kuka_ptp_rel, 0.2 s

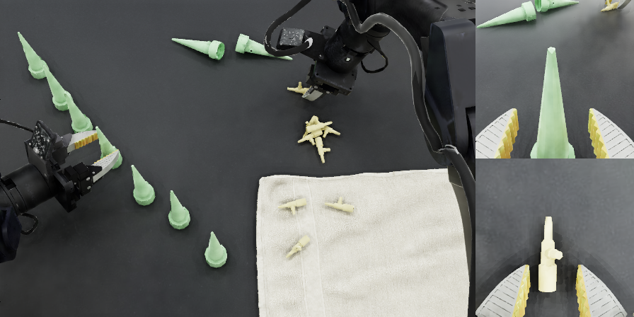R joints 11 144 115 -52 -18 -64, 498 -128 14, 9 33 -94, 96 -27 0, 26. L joints 15 126 30 66 58 25, 378 200 51, 63 -73 -25, -75 -66 0, 41. Camera -15 1 716, 48 0 -88, -4 -100 -2

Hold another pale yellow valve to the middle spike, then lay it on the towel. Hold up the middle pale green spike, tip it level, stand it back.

R: PTP_REL {A1 -0.16, A2 0.16, A3 0.30, A4 -0.19, A5 -0.02, A6 -0.16}
R: GRIP(27.2)
L: PTP_REL {A1 0.00, A2 0.13, A3 0.09, A4 0.11, A5 0.00, A6 -0.01}
L: GRIP(41.6)
